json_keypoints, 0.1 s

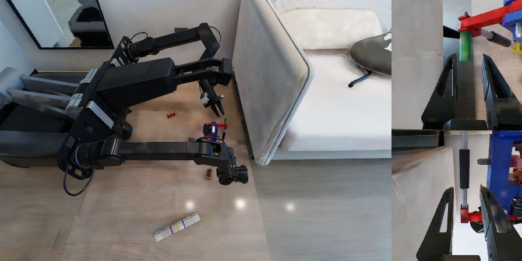R 410 -125 133, 4 96 -27, -100 5 3, 25. L 386 22 240, 49 -71 -50, -72 -1 -70, 23. Camera 287 -663 980, -2 61 -79, 100 5 1
{"right": {"points": [405.0, -240.6, 165.2, 432.4, -126.2, 132.3, 387.1, -124.0, 133.7]}, "left": {"points": [326.8, 107.0, 300.2, 370.7, 21.8, 224.9, 401.5, 22.0, 254.7]}}

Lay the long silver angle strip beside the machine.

{"right": {"points": [382.1, -287.1, 196.0, 412.6, -187.9, 131.7, 367.8, -182.8, 134.1]}, "left": {"points": [326.8, 106.9, 300.2, 370.7, 21.7, 224.9, 401.5, 22.0, 254.8]}}
